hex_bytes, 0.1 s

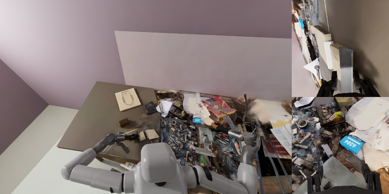R 567 939 481, -45 57 69, 83 -1 55, 72. L -109 1066 440, 83 49 26, -47 87 -13, 30. Camera 1095, -2 75 67, 100 3 0

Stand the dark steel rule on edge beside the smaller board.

8008008008008008000007FB7FF8107098057FD7D6
